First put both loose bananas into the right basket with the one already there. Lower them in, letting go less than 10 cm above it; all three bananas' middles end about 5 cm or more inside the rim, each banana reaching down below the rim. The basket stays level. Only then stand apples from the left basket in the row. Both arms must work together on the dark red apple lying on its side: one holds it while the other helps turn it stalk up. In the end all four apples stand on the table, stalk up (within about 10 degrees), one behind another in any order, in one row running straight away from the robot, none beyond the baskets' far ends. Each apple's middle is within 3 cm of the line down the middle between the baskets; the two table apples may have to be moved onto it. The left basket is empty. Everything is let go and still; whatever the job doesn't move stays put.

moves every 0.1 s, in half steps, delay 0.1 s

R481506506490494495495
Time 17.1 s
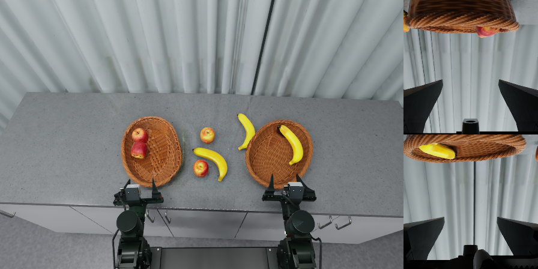C557 R572699340501503600400501501085 L443706339494511599400501494084

R462510512482488492495
R432512522469476482492
R411512532461468476494
R396522551454458474491
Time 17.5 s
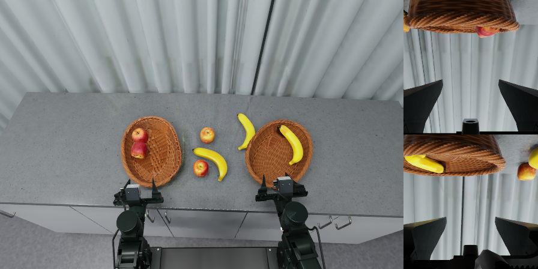C557 R562704343490522597401507488077 L443706339494511599400501494084

R392528565449452472494
R388532579448446477492
R391538582448442479494
R397550582447440482500
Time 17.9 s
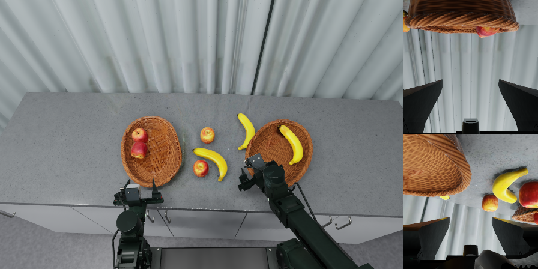C557 R543711356470558576412513455066 L443706339494511599400501494084

R401554581447438485500
R412560566450442488500
R421566550452446491500
R443560523461460494500
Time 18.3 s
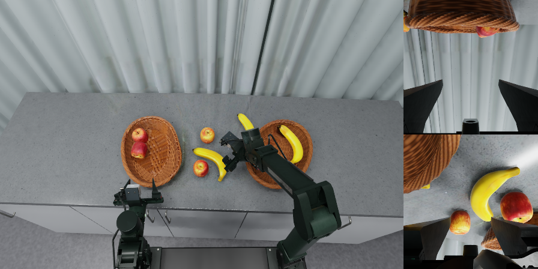C557 R525722373456581538435500424064 L443706339494511599400501494084

R461550504472470498500
R478526496484484500500
R489510496493492501500
R493500498
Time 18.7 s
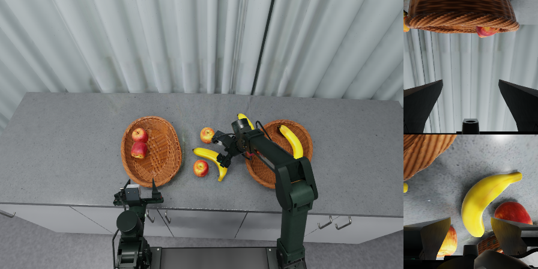C557 R519730375454587518447489416064 L443706339494511599400501494084

R493500501
R492502499
R493502501
R494500500
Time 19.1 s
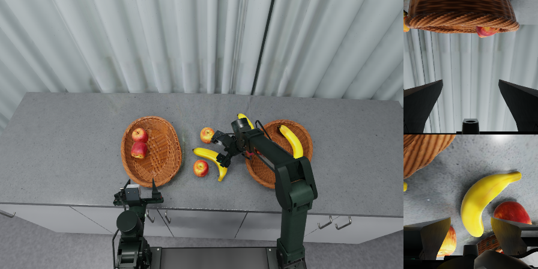C557 R519730375453587517448488416064 L443706339494511599400501494084

hold
hold
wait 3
R494512502
R487522503
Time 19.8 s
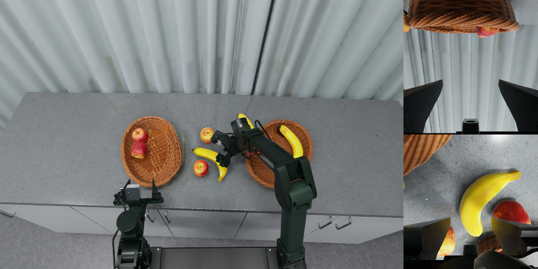C557 R518730375453587516448487415064 L443706339494511599400501494084

R478536508
R475546511
R479542510
R487532509
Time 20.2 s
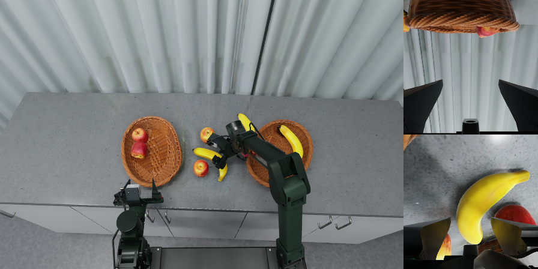C557 R514737376452586515450487415064 L443706339494511599400501494084

R494518508502504499460
R500510506502504499460
R502506506502502499460
R503506503502502499460
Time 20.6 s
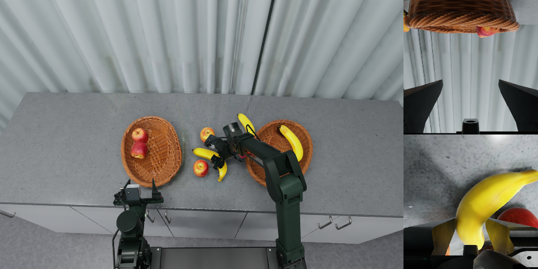C557 R512740376452586515449487415045 L443706339494511599400501494084

R504506502500502497460
R504506502500502497460
R504506502
R504506502
R504488502
R504468502
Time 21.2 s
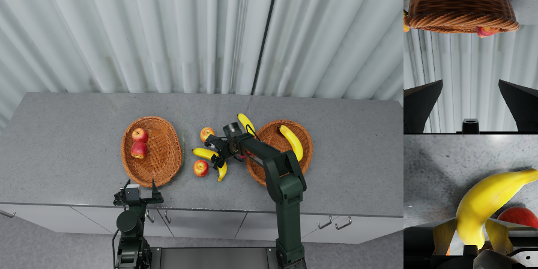C557 R512740377452586516449487415044 L443706339494511599400501494084

R517434501
R525400502
R549396502
R570412498
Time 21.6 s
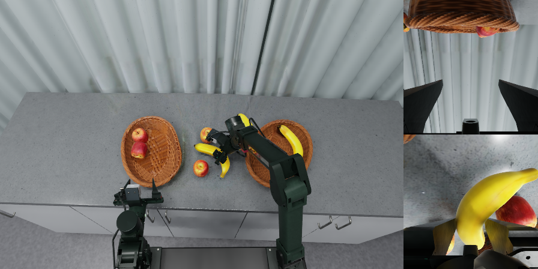C557 R516728378454587517448489415044 L443706339494511599400501494084

R564440494
R544456493
R516472491500496506490
R502482493500496506490
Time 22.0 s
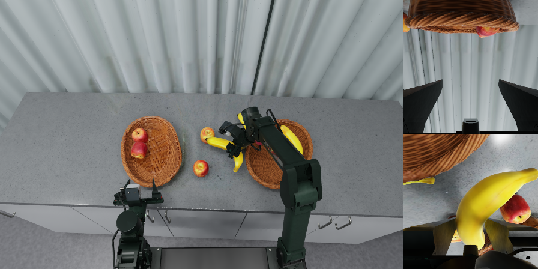C557 R527719378455588516447488416044 L443706339494511599400501494084

R495486497
R495488497
R495488497
R495488497
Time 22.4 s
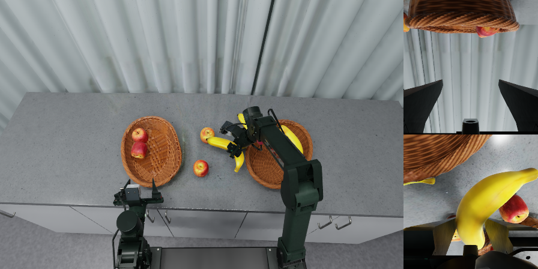C557 R528719378454587516448488416044 L443706339494511599400501494084

R496490498
R497492500
R497494500
hold
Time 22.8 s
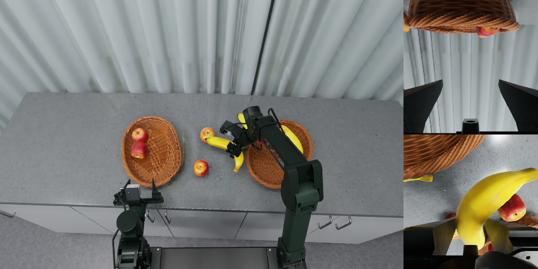C557 R527717378453587515449487415044 L443706339494511599400501494084

hold
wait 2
R518500503500512500490
R536500505500526500490
R574502512500550500490
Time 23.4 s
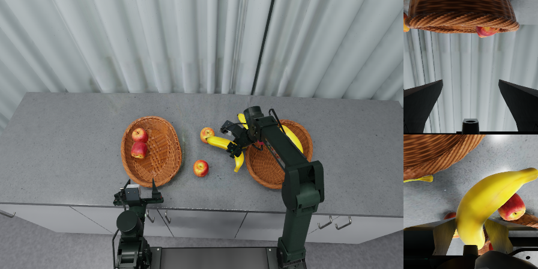C557 R528717377453586517446487417044 L443706339494511599400501494084

R601504518500568497490
R618504522500586497490
R620504522502594499490
R618508522502598499490
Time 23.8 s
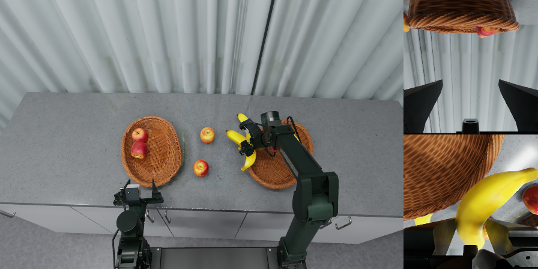C557 R547717379465587535416487448044 L443706339494511599400501494084

R616510524502600499490
R616524521502600499490
R621534520502602499490
R599556517502574499490
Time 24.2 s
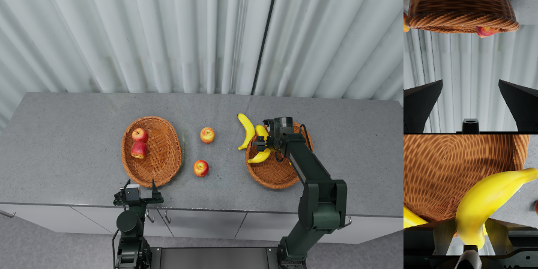C557 R567720382492587548401488505044 L443706339494511599400501494084

R577574512503546497490
R543570507503522497490
R522554507505510496490
R511534509505506496490
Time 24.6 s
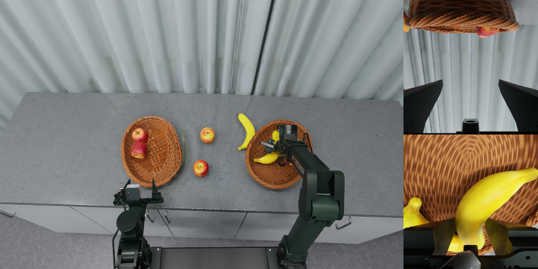C557 R579733383504587548406487531044 L443706339494511599400501494084

R508528506502504496490
R508514503502504496515
R508508501502504496515
R508504501502504496513
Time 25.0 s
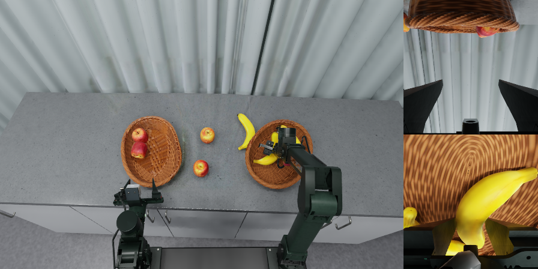C557 R579736384504587549406487531050 L443706339494511599400501494084

R508504501
R507504499
R507504499
R507504499
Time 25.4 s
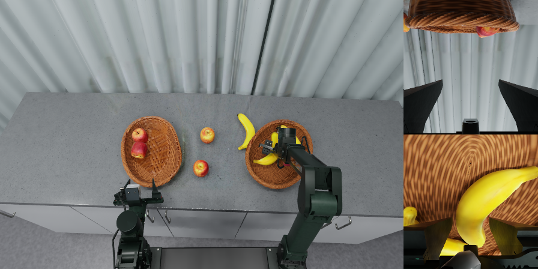C557 R579737384505586550406488532058 L443706339494511599400501494084

R504502499
hold
hold
hold
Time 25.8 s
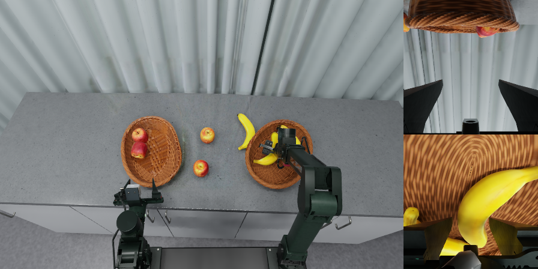C557 R580737384507586550406488532058 L443706339494511599400501494084

R503482500
R504462499
R491426511499496496500
R477402523496492493500
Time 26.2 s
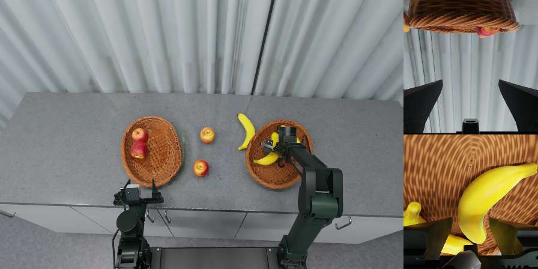C557 R580732384507587550406489533058 L443706339494511599400501494084

R439424545489476475500
R409458560481462460500
R392498568476454452500
R399512570475454450500
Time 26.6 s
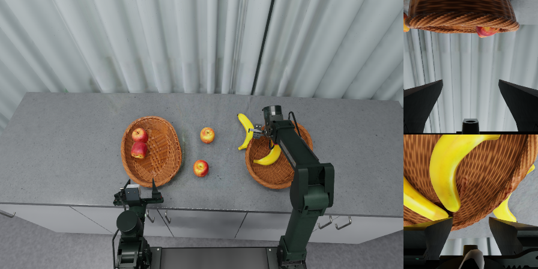C557 R566719397513587548402506516058 L443706339494511599400501494084

R417526572479462455506
R432534568481466460506
R469542546484476469500
R501544526487482476500
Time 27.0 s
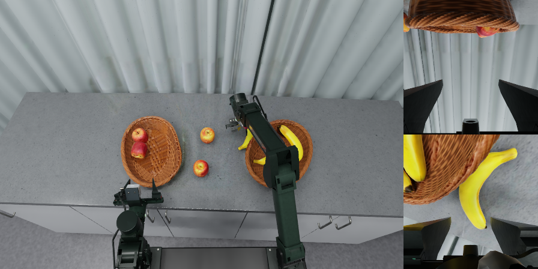C557 R549724412525587543406532490063 L443706339494511599400501494084

R514526509494490487500
R508508503498496494500
R503498503
hold
